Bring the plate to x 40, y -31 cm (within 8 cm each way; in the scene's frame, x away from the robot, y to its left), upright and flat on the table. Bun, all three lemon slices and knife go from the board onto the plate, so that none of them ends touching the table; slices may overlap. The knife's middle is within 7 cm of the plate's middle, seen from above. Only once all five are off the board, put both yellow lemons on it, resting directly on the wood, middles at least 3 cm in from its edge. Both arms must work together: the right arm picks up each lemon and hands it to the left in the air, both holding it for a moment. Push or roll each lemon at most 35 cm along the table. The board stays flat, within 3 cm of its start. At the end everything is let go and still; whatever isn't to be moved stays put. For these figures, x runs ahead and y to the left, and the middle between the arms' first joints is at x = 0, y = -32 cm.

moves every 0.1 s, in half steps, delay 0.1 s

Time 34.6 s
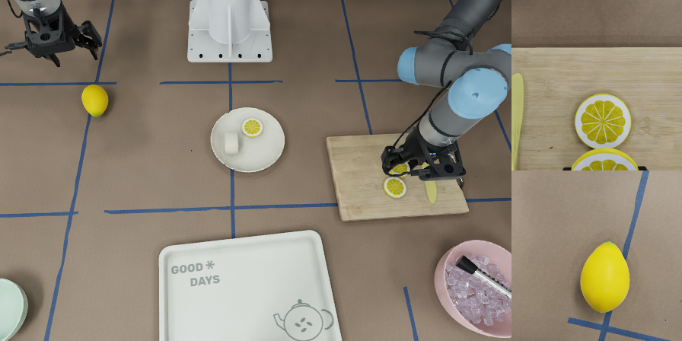C565 R393668400497600506404499471087 L597686339500600500400500491057

L501494498
hold
hold
hold
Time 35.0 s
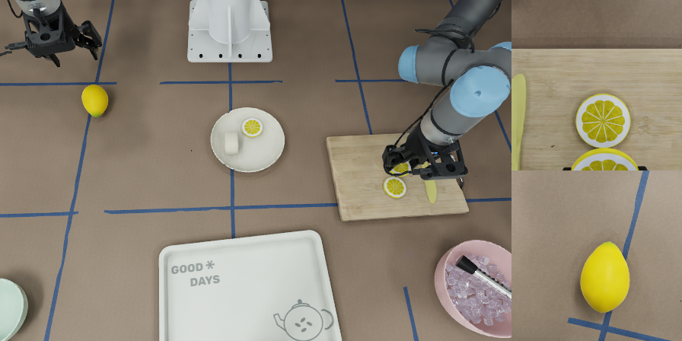C565 R393668400497600506404499471087 L597685339500600500400500491057

hold
L484500504
L469500507
L433500518
L400500528
L358498540
L326496548500504500490
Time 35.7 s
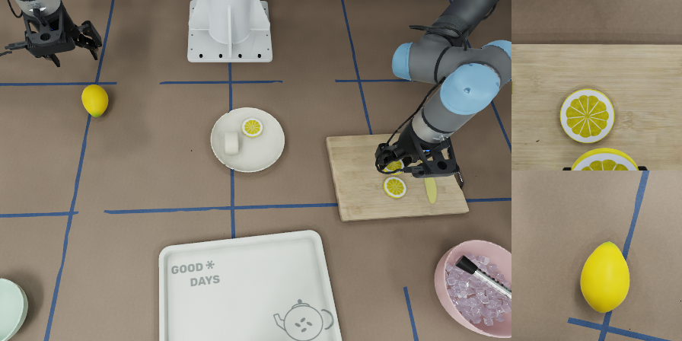C565 R393668400497600506404499471087 L591685341500600500400500490057

L304496555
L290496559
L282494561500504500490
L279494563
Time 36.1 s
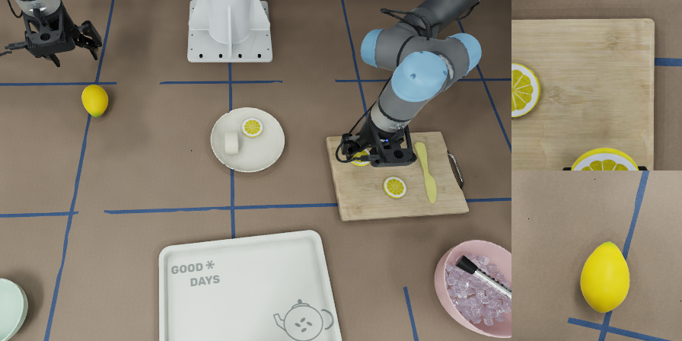C565 R393668400497600506404499471087 L569684346500600500400500492057

L277494562500504500490
L277494564
L281496563500506500490
L286498562
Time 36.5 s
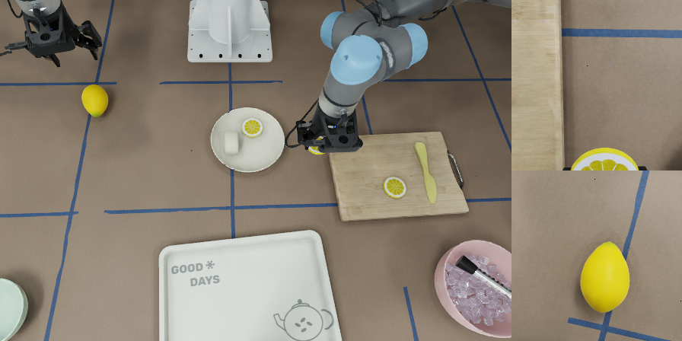C565 R393668400497600506404499471087 L543683353500600500400500493057

L310518554
L333536548
L373558535
L407574525
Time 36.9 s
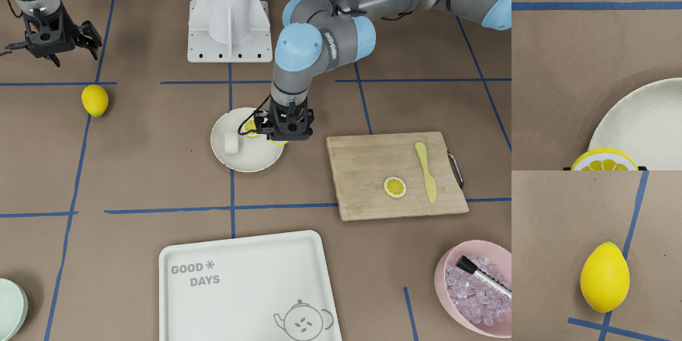C565 R393668400497600506404499471087 L517685360500600500400500495057

L440574515
L465568509
L480550507
L488532505
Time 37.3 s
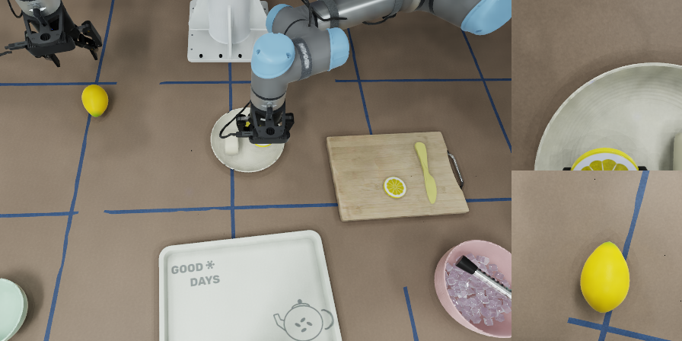C565 R393668400497600506404499471087 L511693361500600500400500495057

L493518504
L495510503
L495506503
hold
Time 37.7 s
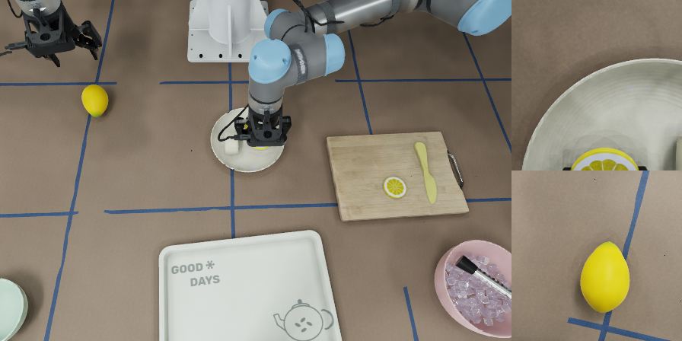C565 R393668400497600506404499471087 L510696362500600500400500495057

hold
hold
hold
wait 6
L501498502500502500514
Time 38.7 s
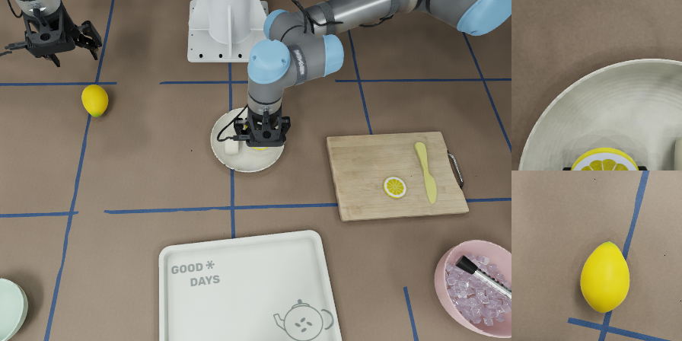C565 R393668400497600506404499471087 L510696362500600500400500495057

L501498502500502500511
L501498502500502500511
L501498502500502500511
hold
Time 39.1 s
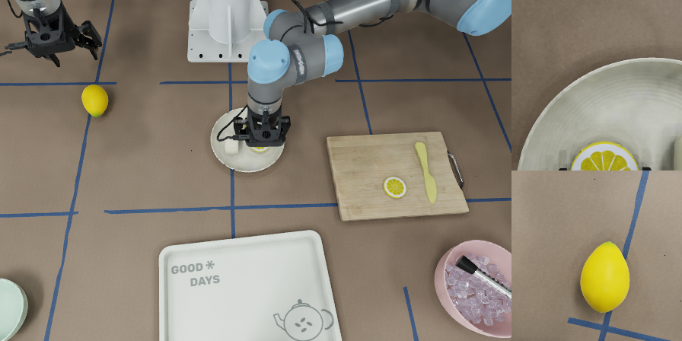C565 R393668400497600506404499471087 L510696362500600500400500496068

hold
hold
hold
hold
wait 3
